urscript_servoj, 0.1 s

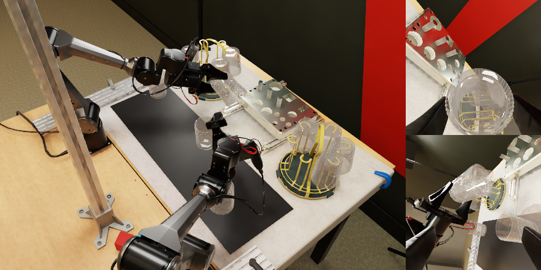R joints 27 50 -17 -17 -22 65, 256 -91 227, 64 75 -17, 17 -36 -92, 100. L joints -31 73 -40 -10 -5 -73, 370 71 239, 85 -43 -30, 10 -43 90, 68. Camera -220 -611 969, 41 54 -74, 79 -61 0
servoj([0.4714, 0.8748, -0.2909, -0.2994, -0.3870, 1.1401]) # right
rq_move(0) # right
servoj([-0.5479, 1.2734, -0.7062, -0.1727, -0.0922, -1.2672]) # left
rq_move(81) # left

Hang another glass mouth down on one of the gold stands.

servoj([0.4972, 0.8048, -0.3469, 0.1160, -0.2184, 0.6936]) # right
servoj([-0.4209, 1.3719, -1.0554, 0.3018, -0.2385, -1.0071]) # left
rq_move(185) # left
